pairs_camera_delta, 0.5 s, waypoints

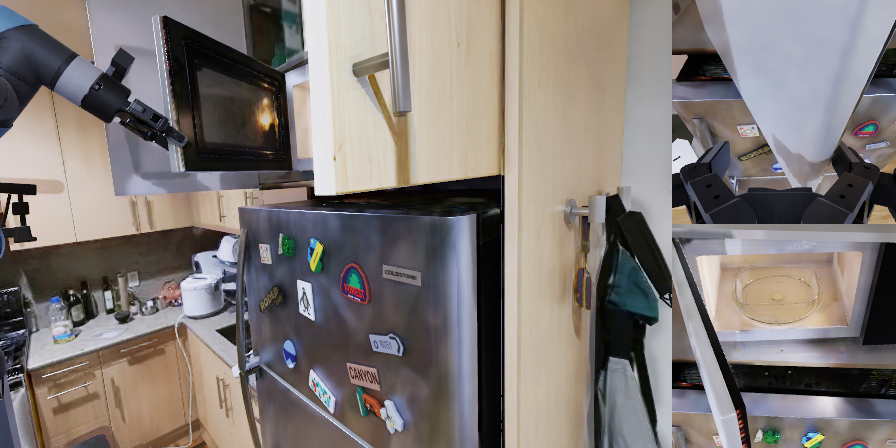R -320 -161 676, 67 47 57, 62 6 -78, 85. Camera -3, -6 -99 -13

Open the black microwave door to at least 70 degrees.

position x=-34 y=-4 z=+19 rotation rx=+0.1 ry=+1.9 rz=+0.3 grip=+1
